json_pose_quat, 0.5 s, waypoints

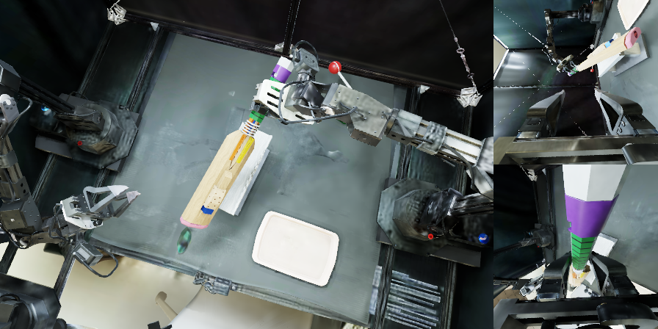R 103 12 257, 15 60 -78, 9 -80 -59, 29. L -157 240 248, 60 -80 1, 0 -1 -100, 62. Camera -204 -40 936, 24 7 -97, 26 -97 0
{"right": {"position": [0.103, 0.012, 0.257], "rotation": [0.316, -0.945, -0.017, -0.086], "gripper": 0.029}, "left": {"position": [-0.157, 0.240, 0.248], "rotation": [0.223, -0.223, 0.666, -0.676], "gripper": 0.062}}

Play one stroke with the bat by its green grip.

{"right": {"position": [0.160, 0.007, 0.176], "rotation": [0.084, -0.991, 0.088, 0.056], "gripper": 0.000}, "left": {"rotation": [0.223, -0.224, 0.666, -0.676]}}
